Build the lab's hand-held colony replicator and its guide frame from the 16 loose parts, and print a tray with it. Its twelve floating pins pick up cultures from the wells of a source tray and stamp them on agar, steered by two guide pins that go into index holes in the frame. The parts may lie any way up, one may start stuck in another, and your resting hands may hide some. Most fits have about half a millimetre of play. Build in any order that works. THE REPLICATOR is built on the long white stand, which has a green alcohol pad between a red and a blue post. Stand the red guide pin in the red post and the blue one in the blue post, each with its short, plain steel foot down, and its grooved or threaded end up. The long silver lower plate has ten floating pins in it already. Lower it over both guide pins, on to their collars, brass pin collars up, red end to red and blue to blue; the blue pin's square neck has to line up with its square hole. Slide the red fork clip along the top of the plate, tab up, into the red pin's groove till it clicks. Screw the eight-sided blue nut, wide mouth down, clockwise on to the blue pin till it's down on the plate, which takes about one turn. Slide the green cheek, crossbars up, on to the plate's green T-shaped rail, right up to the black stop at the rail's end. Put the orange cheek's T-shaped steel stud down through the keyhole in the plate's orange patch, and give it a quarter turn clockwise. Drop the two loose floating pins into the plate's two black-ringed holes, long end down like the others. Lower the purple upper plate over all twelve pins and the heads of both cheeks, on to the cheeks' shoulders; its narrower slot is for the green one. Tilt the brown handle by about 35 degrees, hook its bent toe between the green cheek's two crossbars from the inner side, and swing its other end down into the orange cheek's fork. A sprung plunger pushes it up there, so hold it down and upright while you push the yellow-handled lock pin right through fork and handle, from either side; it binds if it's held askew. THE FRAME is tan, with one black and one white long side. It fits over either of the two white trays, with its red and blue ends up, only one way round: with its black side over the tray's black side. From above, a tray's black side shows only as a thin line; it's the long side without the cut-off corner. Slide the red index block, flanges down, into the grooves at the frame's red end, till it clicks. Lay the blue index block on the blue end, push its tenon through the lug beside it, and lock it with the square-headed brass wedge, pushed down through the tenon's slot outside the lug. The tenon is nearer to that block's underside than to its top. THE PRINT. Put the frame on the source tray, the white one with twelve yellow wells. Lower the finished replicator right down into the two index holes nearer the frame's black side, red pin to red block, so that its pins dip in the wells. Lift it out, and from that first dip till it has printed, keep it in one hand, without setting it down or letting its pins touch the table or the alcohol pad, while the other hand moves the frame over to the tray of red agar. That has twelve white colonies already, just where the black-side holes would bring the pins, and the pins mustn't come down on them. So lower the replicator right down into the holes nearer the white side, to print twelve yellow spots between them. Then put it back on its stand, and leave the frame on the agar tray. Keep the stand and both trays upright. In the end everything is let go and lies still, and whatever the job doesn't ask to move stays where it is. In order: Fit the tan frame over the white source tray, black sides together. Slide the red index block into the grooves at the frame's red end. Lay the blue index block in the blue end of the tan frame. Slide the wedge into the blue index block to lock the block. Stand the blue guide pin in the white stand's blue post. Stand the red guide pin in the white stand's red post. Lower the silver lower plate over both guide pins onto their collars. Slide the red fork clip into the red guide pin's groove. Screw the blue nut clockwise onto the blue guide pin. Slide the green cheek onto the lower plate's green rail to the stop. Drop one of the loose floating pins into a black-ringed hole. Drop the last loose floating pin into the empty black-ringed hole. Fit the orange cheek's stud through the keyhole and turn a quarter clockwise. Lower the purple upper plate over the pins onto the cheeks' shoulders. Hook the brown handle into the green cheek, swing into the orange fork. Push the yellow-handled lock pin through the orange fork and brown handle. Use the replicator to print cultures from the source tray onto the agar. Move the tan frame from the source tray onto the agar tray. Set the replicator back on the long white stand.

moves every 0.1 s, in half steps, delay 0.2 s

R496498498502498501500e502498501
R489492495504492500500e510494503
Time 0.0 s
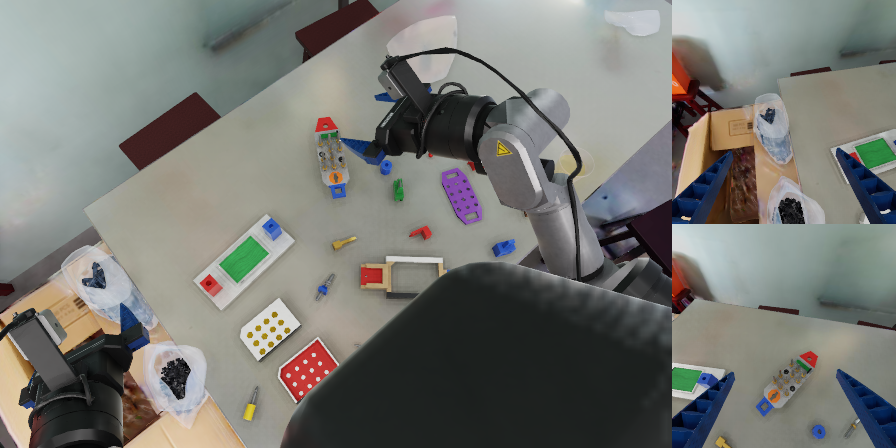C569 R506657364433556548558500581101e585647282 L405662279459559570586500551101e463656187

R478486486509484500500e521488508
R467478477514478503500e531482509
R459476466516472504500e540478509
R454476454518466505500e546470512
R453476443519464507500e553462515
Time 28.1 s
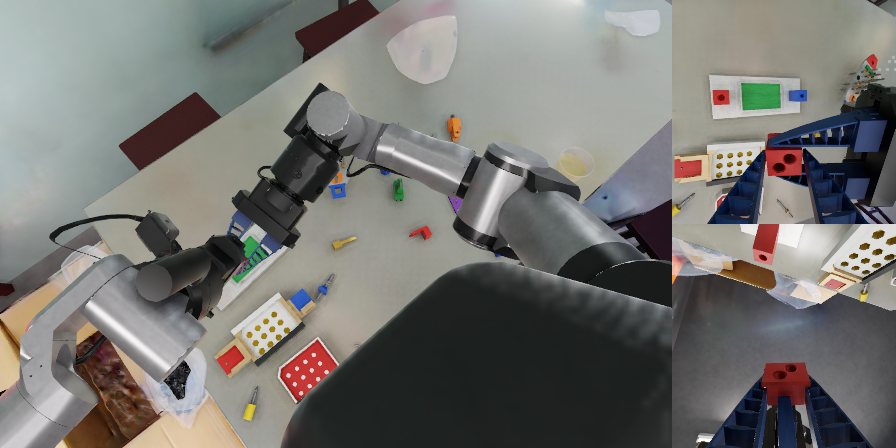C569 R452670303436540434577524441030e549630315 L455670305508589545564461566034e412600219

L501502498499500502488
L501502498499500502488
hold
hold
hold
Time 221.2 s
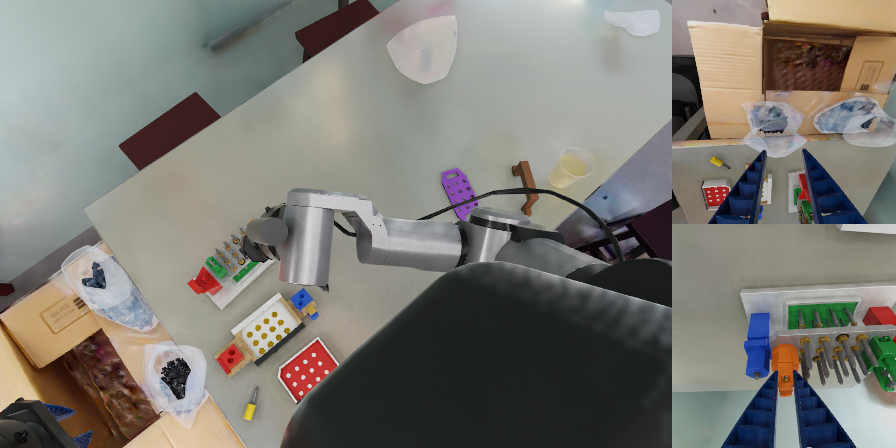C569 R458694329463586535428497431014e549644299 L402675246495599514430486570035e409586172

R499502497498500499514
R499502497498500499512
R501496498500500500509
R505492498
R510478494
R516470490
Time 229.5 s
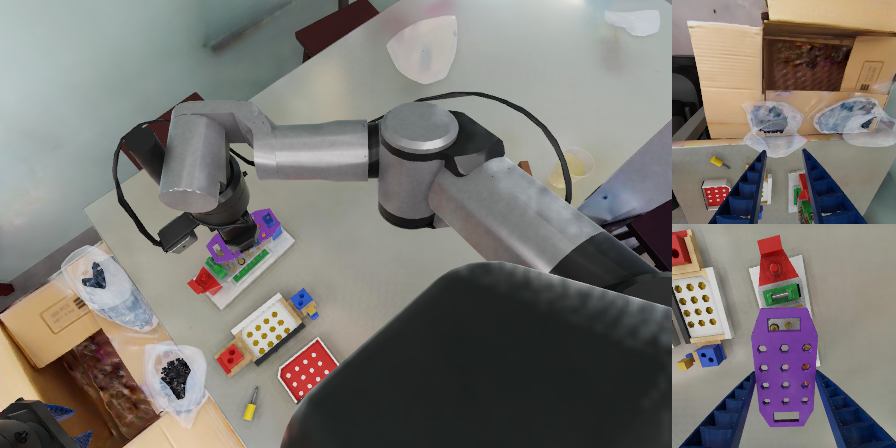C569 R453685322500600499442501582058e517607313 L402675246495599514430486570035e409586172

R485510499500484500490
R493500501
R496498503
hold
hold
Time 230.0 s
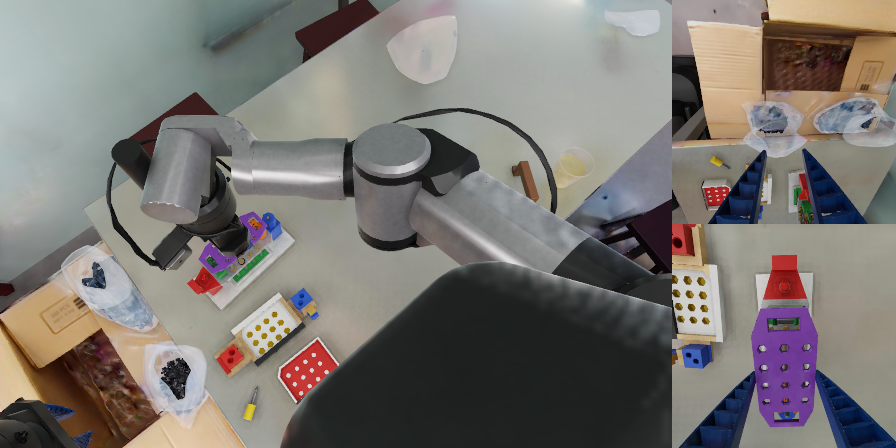C569 R449688321500600499430501571058e510607307 L402675246495599514430486570035e409586172

hold
hold
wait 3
R500502500502500501490
R501506498
R504510502
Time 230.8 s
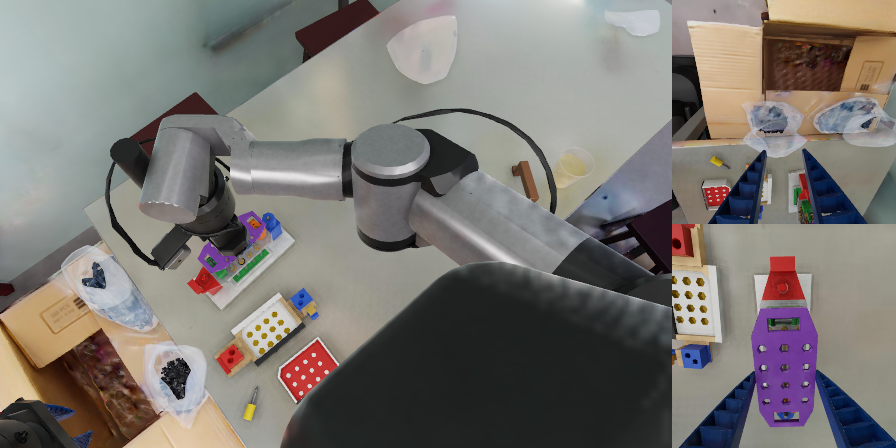C569 R448688321500600499430500571058e510606306 L402675246495599514430486570035e409586172

R505512503
R504510504
R504512502
R504512502
R504512500
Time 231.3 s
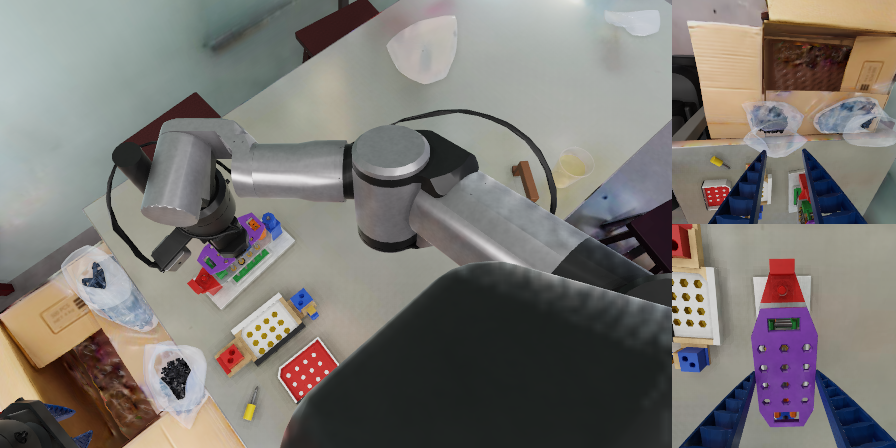C569 R448689321499600500430500571058e510607306 L402675246495599514430486570035e409586172

R504512500
R504512502
R504512502
R503512499
R502512501e499494502
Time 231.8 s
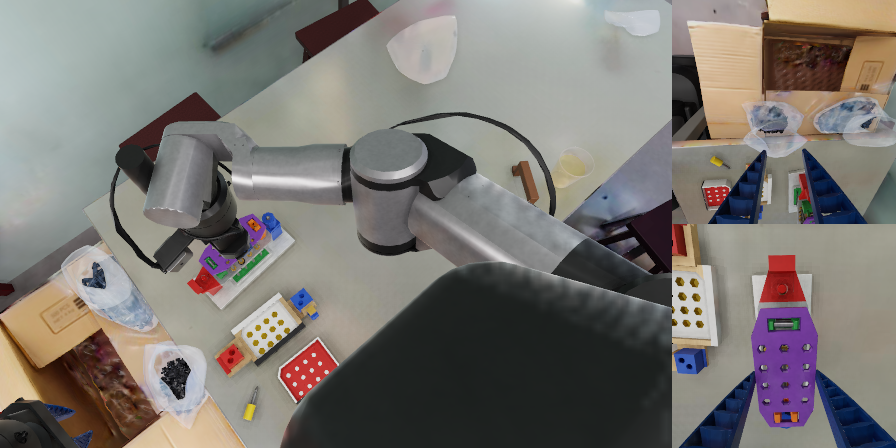C569 R448691321499600500430500571058e510608306 L402675246495599514430486570035e409586172

R502510501e499494502
R503506504
R501508503
R502510501
R502512501
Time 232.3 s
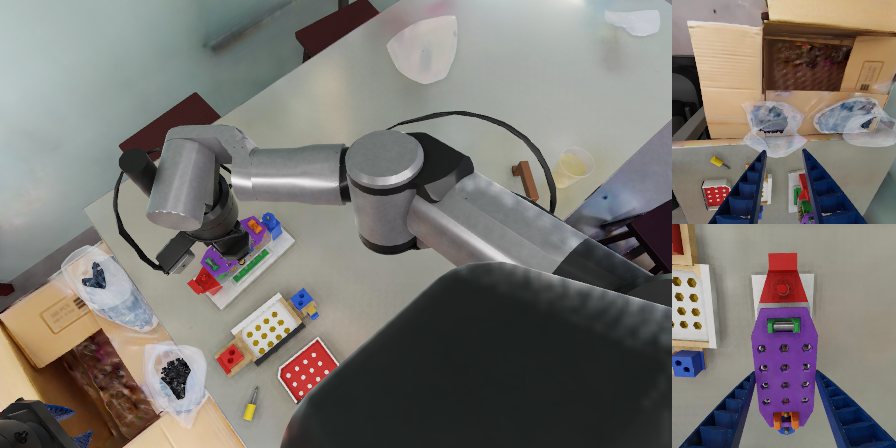C569 R448693321500600500430500571058e510607305 L402675246495599514430486570035e409586172

R502514501
R502514501
R503510499
R502506501
hold
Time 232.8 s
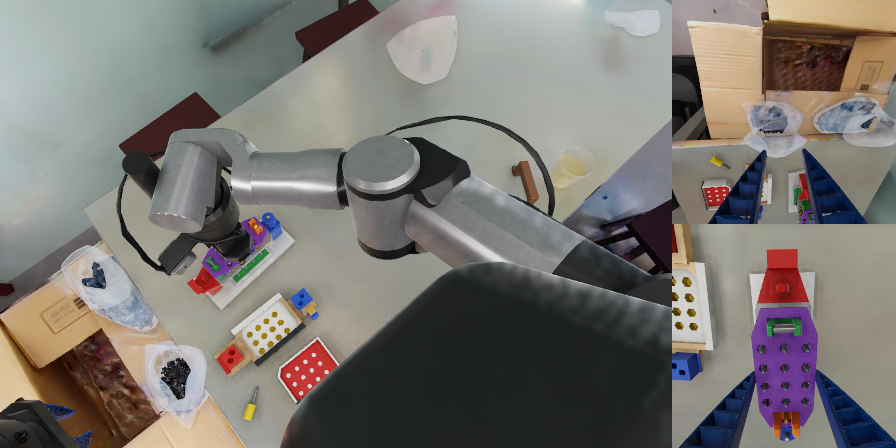C569 R448696321500600500430500571058e509608304 L402675246495599514430486570035e409586172

hold
hold
hold
R502502501502500501514
R502500501502500501512
